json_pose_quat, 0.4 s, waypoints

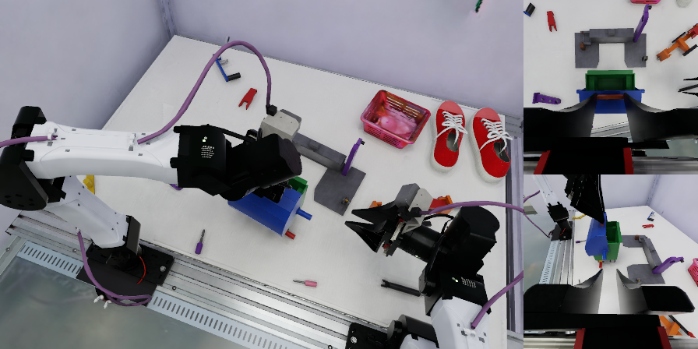R 184 -146 172, 25 96 -9, 97 -25 2, 26. L 207 37 198, 75 -16 -64, -22 -98 -1, 54. Camera -153 -67 800, 50 17 -85, 33 -94 1
{"right": {"position": [0.184, -0.146, 0.172], "rotation": [0.408, -0.581, -0.454, -0.539], "gripper": 0.026}, "left": {"position": [0.207, 0.037, 0.198], "rotation": [0.043, 0.899, -0.102, 0.425], "gripper": 0.054}}

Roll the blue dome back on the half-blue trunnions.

{"left": {"position": [0.194, 0.040, 0.198], "rotation": [0.044, 0.909, -0.100, 0.403], "gripper": 0.012}}
